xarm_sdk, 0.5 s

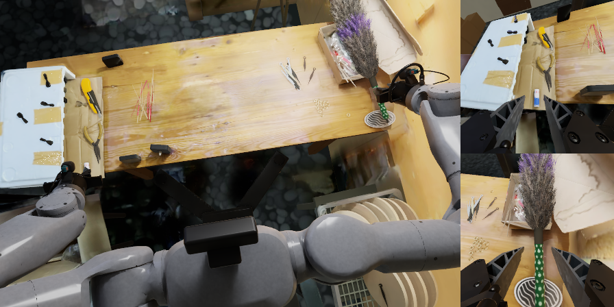R 409 -554 385, 57 7 -82, 14 -99 1, 46. L 284 403 399, 57 21 -79, 2 -97 -24, 31. Camera 97 -17 1287, 19 -3 -98, -15 -99 0
right.set_servo_cartesian([408.8, -554.0, 384.8, 179.2, -35.1, 8.4])
right.set_gripper_position(472)
left.set_servo_cartesian([284.0, 403.1, 399.4, -163.3, -34.1, -8.3])
left.set_gripper_position(321)

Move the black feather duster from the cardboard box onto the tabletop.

right.set_servo_cartesian([442.2, -551.5, 353.4, 180.0, -34.9, 9.8])
left.set_servo_cartesian([284.0, 403.0, 399.4, -163.3, -34.1, -8.4])
left.set_gripper_position(332)
